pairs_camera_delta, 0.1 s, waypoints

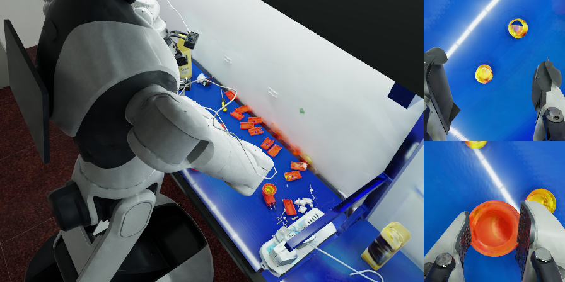R -90 -111 1279, 3 -10 99, 100 -3 -3, 36. L -125 -277 1289, 42 66 63, -19 74 -65, 61. Camera 941, 0 -66 -75

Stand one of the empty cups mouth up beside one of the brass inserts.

R: position x=+0 y=+9 z=+6 rotation rx=+1.0 ry=+0.5 rz=+4.6 grip=-14 | L: position x=+0 y=-1 z=+0 rotation rx=+0.0 ry=+0.0 rz=-0.1 grip=-1
